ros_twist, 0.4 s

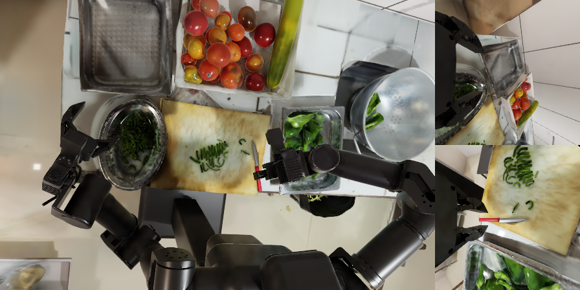R 207 -124 203, -34 -10 -94, 27 -96 0, 38. L 370 443 272, 75 -32 -59, -38 -92 2, 103. Camera 385 339 1195, -8 -26 -96, 14 -96 25

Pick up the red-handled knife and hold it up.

right_twist: {linear: {x: 0.004, y: -0.003, z: -0.090}, angular: {x: 0.01, y: 0.02, z: -0.02}}
right_gripper: {position: 0.038}
left_twist: {linear: {x: 0.000, y: 0.000, z: 0.000}, angular: {x: 0.00, y: 0.00, z: 0.00}}
left_gripper: {position: 0.103}
